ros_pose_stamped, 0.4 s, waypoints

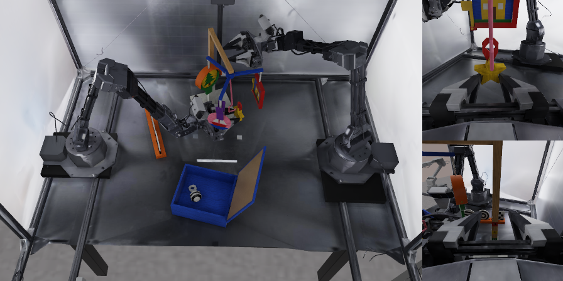R 297 -32 262, -33 94 1, 94 33 4, 50. L 108 -60 142, 32 -95 -2, -95 -32 0, 32. Camera -742 4 1206, 57 1 -82, 3 -100 0
right_pose: {position: {x: 0.2971, y: -0.0317, z: 0.2625}, orientation: {x: -0.393, y: -0.582, z: -0.425, w: 0.571}}
right_gripper: {position: 0.0497}
left_pose: {position: {x: 0.1075, y: -0.0602, z: 0.1419}, orientation: {x: 0.578, y: -0.416, z: 0.569, w: 0.410}}
left_gripper: {position: 0.0316}

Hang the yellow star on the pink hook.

right_pose: {position: {x: 0.2971, y: -0.0317, z: 0.2624}, orientation: {x: -0.394, y: -0.582, z: -0.424, w: 0.571}}
right_gripper: {position: 0.0504}
left_pose: {position: {x: 0.1071, y: -0.0575, z: 0.1343}, orientation: {x: 0.581, y: -0.421, z: 0.566, w: 0.406}}
left_gripper: {position: 0.0000}
